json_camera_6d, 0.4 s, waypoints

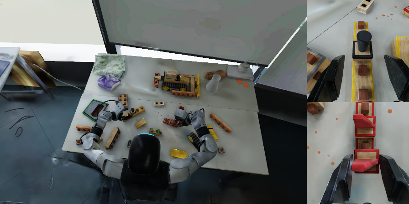R 158 126 1146, -46 28 84, 38 -79 48, 31. L -154 67 1174, 73 -12 67, 52 73 -44, 51. Camera 1107, 0 -51 -86
{"right": {"position": [0.158, 0.126, 1.146], "rotation": [-0.798, -0.544, -0.258, 0.384, -0.790, 0.479], "gripper": 0.031}, "left": {"position": [-0.154, 0.067, 1.174], "rotation": [0.440, -0.670, -0.598, 0.522, 0.733, -0.437], "gripper": 0.051}}

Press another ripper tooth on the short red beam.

{"right": {"position": [0.144, 0.126, 1.150], "rotation": [-0.791, -0.541, -0.286, 0.390, -0.806, 0.446], "gripper": 0.000}, "left": {"position": [-0.153, 0.067, 1.174], "rotation": [0.440, -0.669, -0.599, 0.521, 0.734, -0.436], "gripper": 0.051}}
